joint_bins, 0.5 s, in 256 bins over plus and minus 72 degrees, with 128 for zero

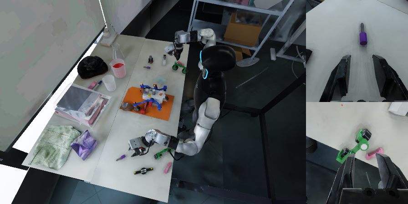R joints -60 -109 59 -10 40 69 69, 177 -354 118, 0 0 -100, 45 -89 0, 30. L joints -23 53 -13 3 -83 26 54, 354 330 30, 64 46 -61, 57 -82 -2, 30. Camera 200 532 902, 9 -53 -85, -99 -16 0

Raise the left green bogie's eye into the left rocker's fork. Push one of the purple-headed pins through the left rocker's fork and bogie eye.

128 128 128 128 128 128 128 98 128 128 128 129 128 128 127 96
